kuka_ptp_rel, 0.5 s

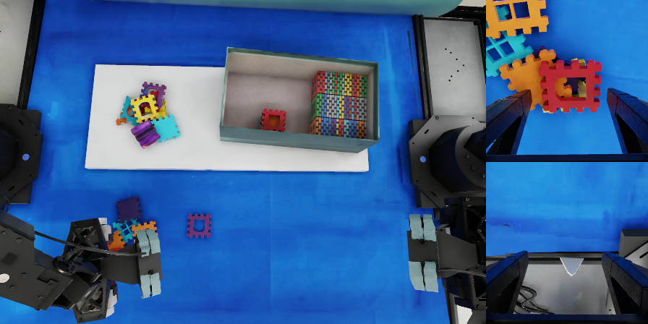R joints 51 -24 47 1 67 52, -162 -345 125, 0 -2 -100, 100 -1 0, 58. L joints -38 8 35 1 48 -48, -195 219 35, 1 1 -100, -99 -16 -1, 58. Camera -130 10 655, 20 -5 -98, 1 -100 6

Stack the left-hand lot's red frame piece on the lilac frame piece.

R: GRIP(58.1)
L: PTP_REL {A1 0.15, A2 0.40, A3 -0.01, A4 -0.28, A5 -0.36, A6 0.36}
L: GRIP(56.1)
